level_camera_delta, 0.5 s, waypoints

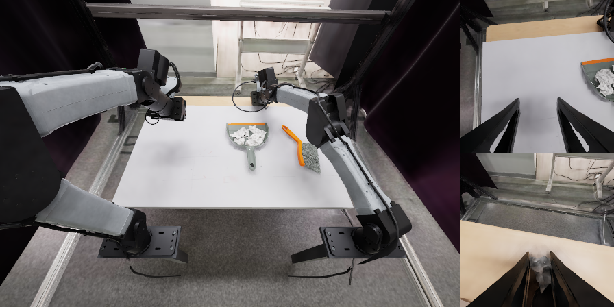R 139 561 742, -16 68 71, 98 1 21, 31. L -185 410 458, 5 83 56, 100 0 -9, 57. Camera 553, 1 81 58, 100 -1 0

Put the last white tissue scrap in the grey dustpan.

R500420460500500500495 L500500501501500500501
